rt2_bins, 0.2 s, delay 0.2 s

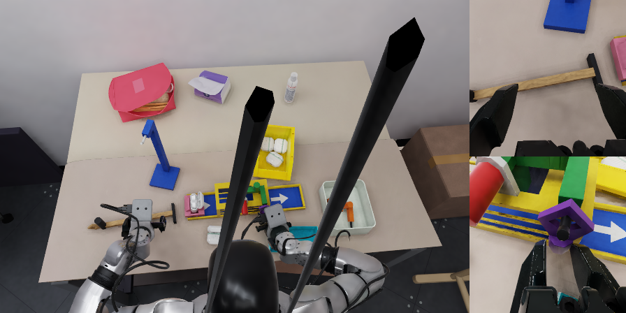R 291 -90 52, 78 26 -58, 31 -95 -2, 21. L 283 248 90, 71 7 -70, -2 -99 -12, 77. Camera -49 21 1004, 49 -3 -87, -5 -100 1

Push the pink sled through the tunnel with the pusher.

0 128 128 127 127 127 129 232 125 151 128 125 132 135 68
